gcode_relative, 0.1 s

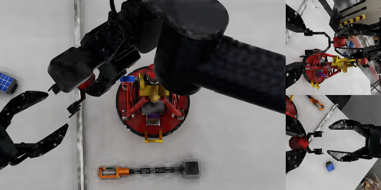R 456 97 251, -6 41 -91, 82 55 19, 25. L 409 169 200, 51 -74 -43, -86 -48 -19, 64. Camera 203 11 1071, 25 -2 -97, -8 -100 0

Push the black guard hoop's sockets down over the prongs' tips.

T1 G91 G1 X9.5 Y-8.0 Z23.7 A-1.7 B-1.8 C2.7 S0.0
T2 G91 G1 X1.2 Y1.6 Z-0.2 A0.1 B-0.1 C0.0 S64.8
